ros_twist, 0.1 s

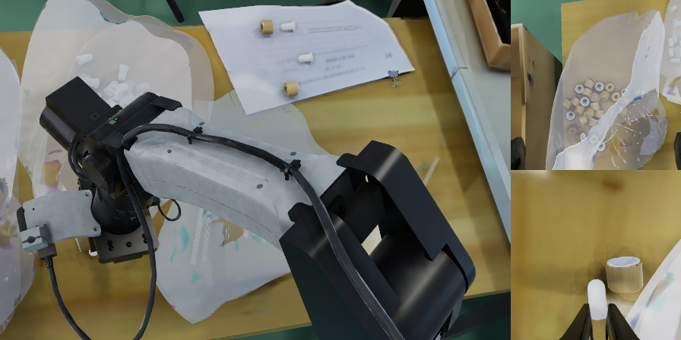R 251 34 31, -6 19 -98, 96 26 -1, 12. L 279 291 314, 50 0 -87, -1 -100 0, 98. Camera 9 -5 707, 44 -20 -88, -9 -98 18

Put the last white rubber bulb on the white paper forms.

right_twist: {linear: {x: 0.003, y: -0.098, z: 0.077}, angular: {x: 0.00, y: 0.03, z: 0.02}}
right_gripper: {position: 0.005}
left_twist: {linear: {x: 0.000, y: 0.000, z: 0.000}, angular: {x: 0.00, y: 0.00, z: 0.00}}
left_gripper: {position: 0.098}
